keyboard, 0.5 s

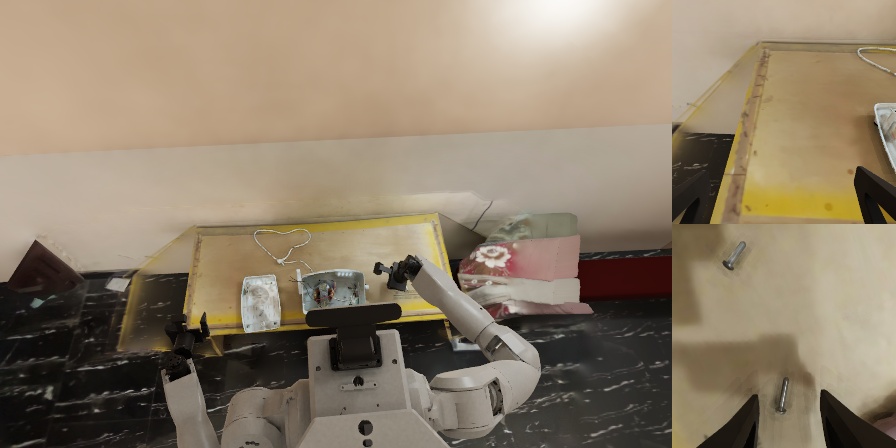R 191 1492 616, -29 95 9, 26 -1 96, 37. L -533 1359 439, -10 40 91, 99 1 10, 89. Camera 1514, -2 86 51, 100 2 0

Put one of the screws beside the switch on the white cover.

R> a2 f5 s2 x37
